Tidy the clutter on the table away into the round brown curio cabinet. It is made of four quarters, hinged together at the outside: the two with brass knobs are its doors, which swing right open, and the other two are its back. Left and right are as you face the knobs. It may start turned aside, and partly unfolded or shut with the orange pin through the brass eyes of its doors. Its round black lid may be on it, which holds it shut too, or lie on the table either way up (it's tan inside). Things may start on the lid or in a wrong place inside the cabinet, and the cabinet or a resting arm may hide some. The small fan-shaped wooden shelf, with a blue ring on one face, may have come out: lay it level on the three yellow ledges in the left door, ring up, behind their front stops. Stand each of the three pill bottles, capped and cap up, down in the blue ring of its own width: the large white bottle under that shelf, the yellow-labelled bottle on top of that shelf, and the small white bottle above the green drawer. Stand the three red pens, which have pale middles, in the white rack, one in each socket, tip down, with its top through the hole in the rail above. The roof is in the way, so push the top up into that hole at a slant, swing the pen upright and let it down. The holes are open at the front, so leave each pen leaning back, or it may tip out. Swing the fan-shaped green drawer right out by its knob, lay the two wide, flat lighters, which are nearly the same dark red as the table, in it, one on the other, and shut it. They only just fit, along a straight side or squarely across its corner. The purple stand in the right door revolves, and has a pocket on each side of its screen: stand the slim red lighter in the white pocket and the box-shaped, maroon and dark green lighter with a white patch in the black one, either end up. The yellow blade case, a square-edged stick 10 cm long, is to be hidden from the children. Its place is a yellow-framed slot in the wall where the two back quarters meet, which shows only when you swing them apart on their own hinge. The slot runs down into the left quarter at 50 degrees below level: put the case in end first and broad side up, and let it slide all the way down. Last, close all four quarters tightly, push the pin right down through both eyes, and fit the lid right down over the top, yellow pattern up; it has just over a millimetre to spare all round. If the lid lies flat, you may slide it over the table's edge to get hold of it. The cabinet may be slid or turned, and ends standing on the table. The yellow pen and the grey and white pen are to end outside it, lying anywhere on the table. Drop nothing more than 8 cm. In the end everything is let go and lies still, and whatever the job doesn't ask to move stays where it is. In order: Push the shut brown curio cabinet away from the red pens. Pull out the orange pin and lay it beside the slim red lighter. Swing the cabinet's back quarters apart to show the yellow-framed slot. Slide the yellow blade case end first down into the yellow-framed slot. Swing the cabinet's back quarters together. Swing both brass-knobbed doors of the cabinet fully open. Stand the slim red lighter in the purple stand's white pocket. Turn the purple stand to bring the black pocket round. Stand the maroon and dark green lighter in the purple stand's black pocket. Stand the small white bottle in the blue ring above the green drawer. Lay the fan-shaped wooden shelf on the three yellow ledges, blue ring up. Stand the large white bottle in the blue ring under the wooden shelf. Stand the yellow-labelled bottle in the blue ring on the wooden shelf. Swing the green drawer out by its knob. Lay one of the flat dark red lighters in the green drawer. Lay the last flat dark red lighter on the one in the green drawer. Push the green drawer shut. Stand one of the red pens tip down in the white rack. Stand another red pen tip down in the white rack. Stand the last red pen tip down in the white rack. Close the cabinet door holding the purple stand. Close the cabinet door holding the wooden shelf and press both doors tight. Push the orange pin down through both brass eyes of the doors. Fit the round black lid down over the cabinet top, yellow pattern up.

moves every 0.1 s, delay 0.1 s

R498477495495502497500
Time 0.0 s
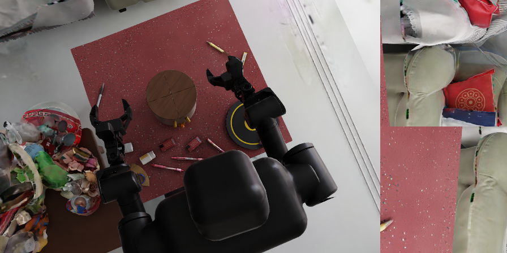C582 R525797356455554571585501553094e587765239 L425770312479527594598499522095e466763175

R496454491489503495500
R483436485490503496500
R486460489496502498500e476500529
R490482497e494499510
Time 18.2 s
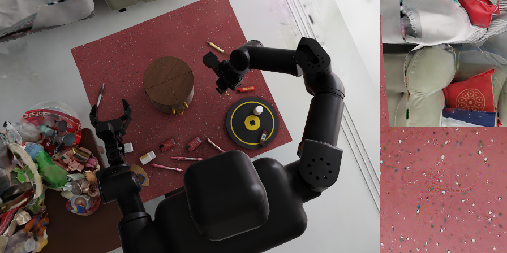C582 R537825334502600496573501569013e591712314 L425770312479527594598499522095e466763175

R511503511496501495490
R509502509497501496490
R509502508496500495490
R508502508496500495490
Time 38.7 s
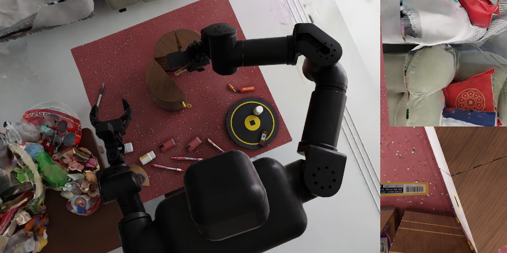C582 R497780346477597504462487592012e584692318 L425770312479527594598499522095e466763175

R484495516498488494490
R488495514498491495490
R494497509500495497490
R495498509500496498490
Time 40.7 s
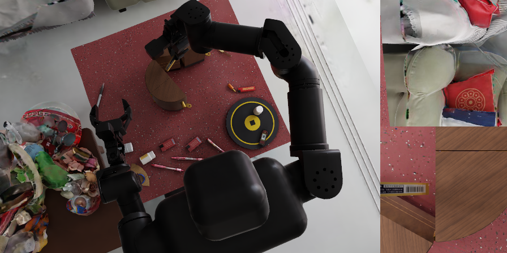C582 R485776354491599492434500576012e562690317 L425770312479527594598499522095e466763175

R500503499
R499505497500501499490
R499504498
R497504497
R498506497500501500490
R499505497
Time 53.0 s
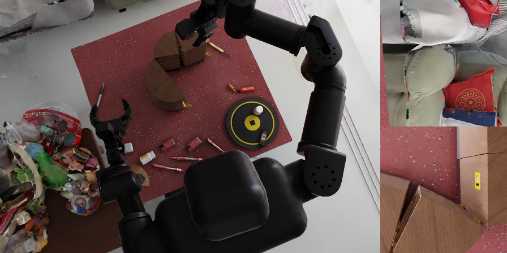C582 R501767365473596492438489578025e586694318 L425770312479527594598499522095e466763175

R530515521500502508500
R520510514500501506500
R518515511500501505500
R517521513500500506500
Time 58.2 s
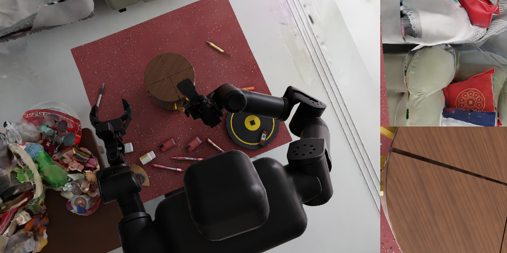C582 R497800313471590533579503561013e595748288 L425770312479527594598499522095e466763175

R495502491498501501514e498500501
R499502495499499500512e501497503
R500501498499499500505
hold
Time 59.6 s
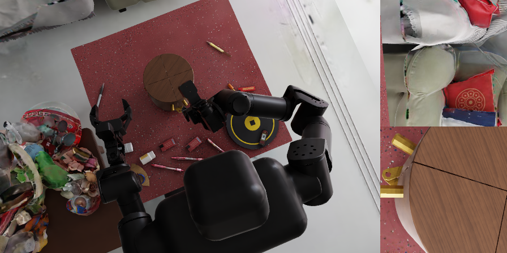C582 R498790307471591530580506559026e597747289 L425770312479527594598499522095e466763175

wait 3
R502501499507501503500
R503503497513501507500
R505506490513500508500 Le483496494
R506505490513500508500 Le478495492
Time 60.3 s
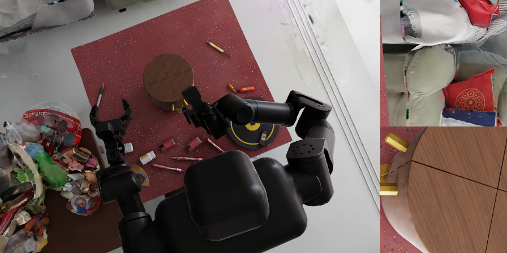C582 R498790308465584542581504559026e601748285 L425769313479527594598499522095e466763175

R506505491514501508500
R506506490514501507500 L501502500
R505507490513500507500
R504508492513500507500 Le484496495
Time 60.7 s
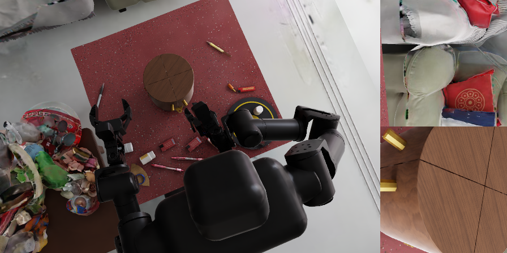C582 R500791306456567560581501558026e610750276 L425769313479527594598500522095e460762173

R500512499508500504500 L515506496496501499460e484495494
R495517504 L529512493491502499460
R492514512502501501500 L538511492490503498460
R494508510 L525505495494502499460
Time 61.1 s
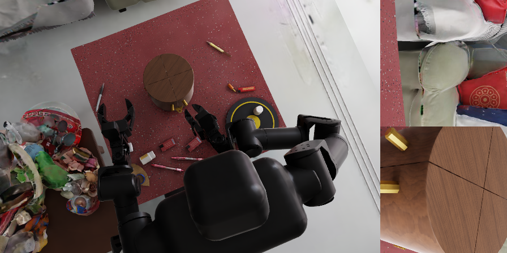C582 R498795307452558566581500559026e612751271 L432773310481535591598500521069e457761172

R496509508 L525505496494502499465
R493508511 L530509494492501499475e497501505
R492509513 L537508494491502498486e498503508
R495506510 L525505496494502499495
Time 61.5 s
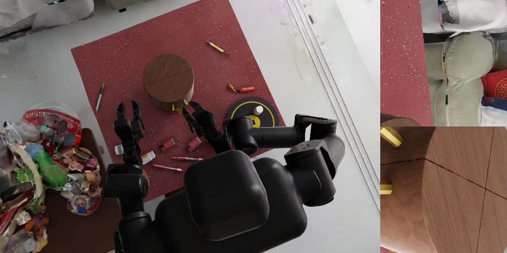C582 R496799310452558566581500559026e610751272 L443777308483546587598500519029e458762174

R505502506500495500500 L525504497495502499500
R514500504500490500500 L530509493492502499500
R520499506501490499500 L537509493491503498500
R513498505501494500500e518486501 L525504497494502499500
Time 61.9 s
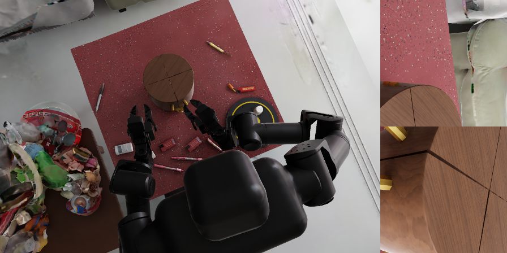C582 R498800312446558561575501566026e614748274 L454781305486556582599501517027e460763178

R512498505501493500500 L525505497494501499500e504504514
R513499503501490500500 L529509494492501499500e508505517
R516500503501489499500 L535511493491503498500
R511499504501493500500 L525506496494502498500
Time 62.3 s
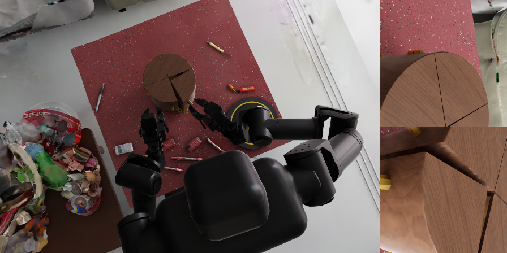C582 R503800312438558553565501576026e622740276 L466785303488565575599501515027e465765184

R511499505501493500500 L525507497494501498500
R513499505501490500500 L529511495492501499500e519503518
R516499506502489499500 L536513495490503498500e517502521
R510499506502494499500 L520508498494502499500
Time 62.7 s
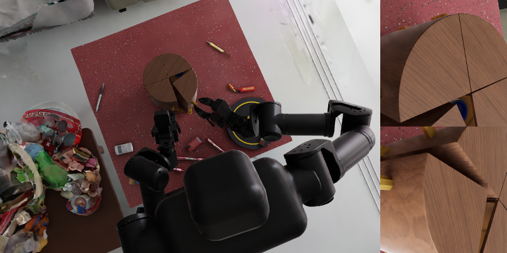C582 R507800312431558544554501584026e628732278 L477789300491573568599500513027e473767190

R512500507501491500500 L509514509497500500500
R517500508501484500500 L506523515498500500500
R525501514502483498500 L504527518e475501511
R523500515501483499500 L499526519e469500512
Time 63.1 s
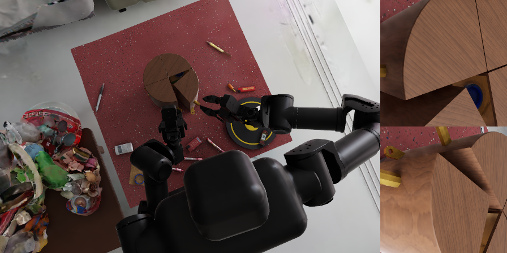C582 R513800313424557530537501593026e633724279 L482795304493576564599499512027e471767194

R521500516501482500500 L487516505499508501500
R521501518502483499500 L481505490499517501500
R523489513502492499500 L475498488500516502500e433485492
R524477507501500499500 L479497491501513502500e440481494
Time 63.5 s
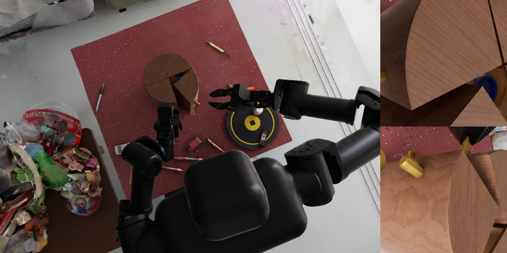C582 R521799318419557511514501599026e636716281 L479801304504577563600498496027e454765194

R523472500500502499500 L482498494501511502500
R504472501499505497474 L485499493501511501500
R486472505499507496474 L485499494501512501500e456475495
R474466506499506498482 L484499494501512501500e458473497
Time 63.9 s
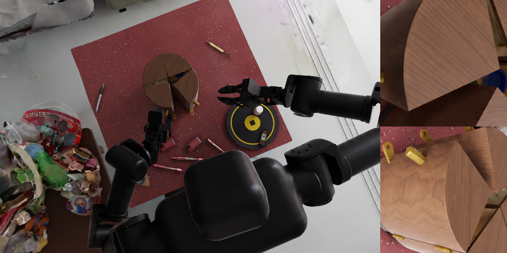C582 R527789319422561515519501598010e640705280 L473801300515577562598499478027e434757192

R482476506500504499500 L488499497500508501500
R479480507500506498500 L488499498500507501500
R475482508499509495500 L488499497501510501500
R467474509499509496500 L484500495500512502500
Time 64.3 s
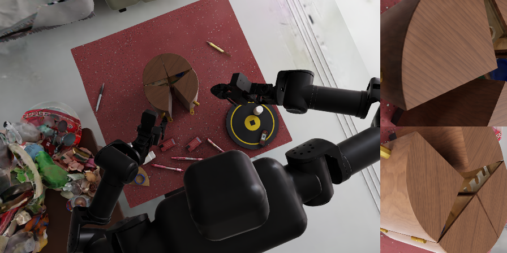C582 R519781322427565521529503596000e637707283 L469800298524576560594499465027e422749190

R477481508500505498500 L488500497500507501500
R476486509500506498500e477529514 L487500499500508501500
R472491511499511495500e463539520 L486500498500511500500
R464487511499511496500 L482501498500512501500
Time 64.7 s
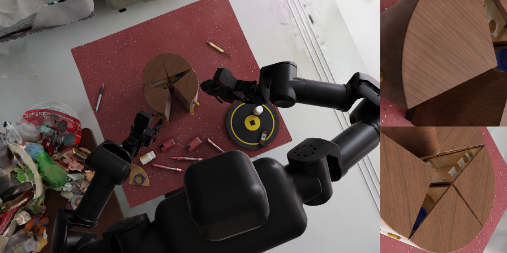C582 R509776324434570527541502591000e628718290 L465800297532577556587499451027e413740189

R465494513499511496500 L481501499501512501500
R465502514498512495500 L480501499501512501500
R467509510497511495500 L480501499500511502500
R472514509498509496500 L482487496500505502500
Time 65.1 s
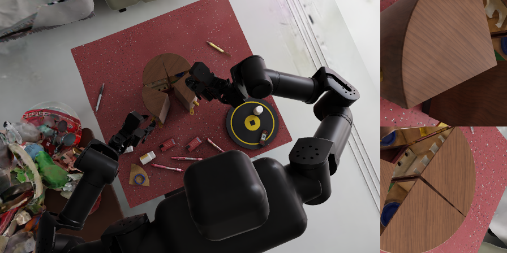C582 R495774329445575536556501583000e608731298 L459800295542576549577499436027e407731189

R478522507498507496500 L485474492
R479525506497507496500 L486466490501499501500
R490521503499505498500 L496468500500495501473
R500518499 L506469513500492501473
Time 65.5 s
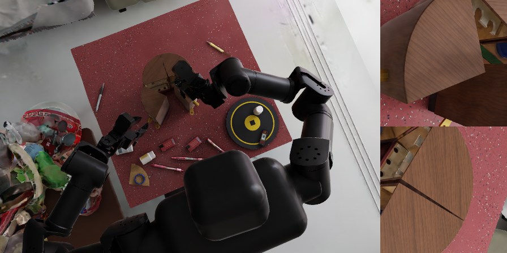C582 R486782331452579539564500577000e595737300 L453791292541577549577500436023e403724187

R507518496 L514467521501492500481
R504512496 L508477516501496500500
R514511491500501500500 L510480518501494500500
R523510486501502500500 L513481523499490500500
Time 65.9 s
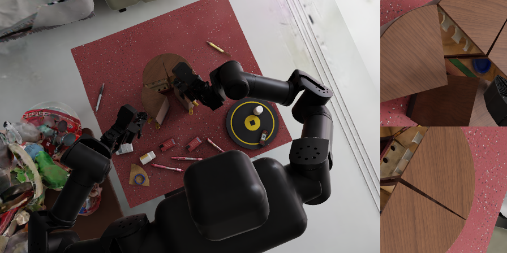C582 R487784331451577541565501576000e596739298 L457781298535578552583499444000e405729194

R528510484502503500500e528507479 L518476529500490500500
R520510489e518507484 L509482521501494500500
R525510493500504500500 L511488522501492500500
R534510494500506500500 L513492526499488501500e526517541
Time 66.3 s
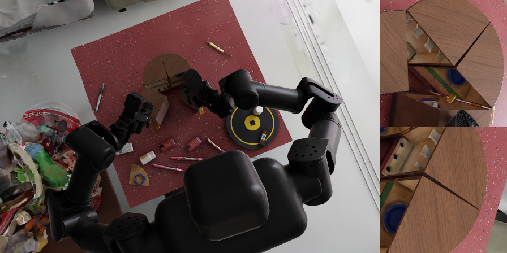C582 R493784327450574545568501574000e605740292 L462775306528579555589500455000e414741209

R538510495501507500500 L522490529499488499500e521507542
R537510502501507498500 L516499531499487500500
R537510508499507497500 L521509530498488500500
R537510512499507497500 L521512527498488500500e512499524
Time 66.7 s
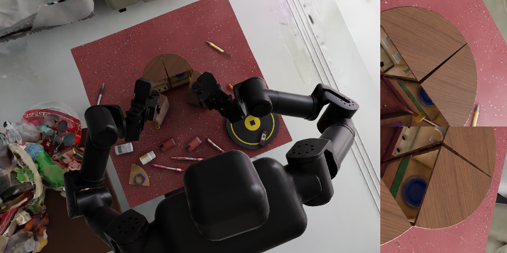C582 R505784328453572551574501567000e616737287 L468773318517579559596500472000e423746223

R534510519498508497500 L518518523499490500500e508498516
R531510524496508496500 L513525520499492501500
R526510524496507496500 L512525514498494500500
R520510529496505494500e494501505 L507521504499497499500
